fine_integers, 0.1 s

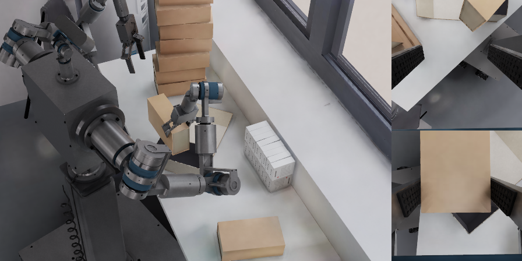R 372 -42 180, 7 39 -92, 98 -18 -1, 74. L 402 245 297, 5 -23 -97, -85 -52 8, 92. Camera -545 -1304 1840, 43 53 -73, 78 -63 0
37158,-4236,17980,-21828,-18162,-4477,7425,40244,24477,29658,25838,-14317,2272,9227

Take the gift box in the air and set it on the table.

37147,-4245,17970,-21829,-18162,-4472,3323,40286,24105,29975,25600,-14594,2340,9227
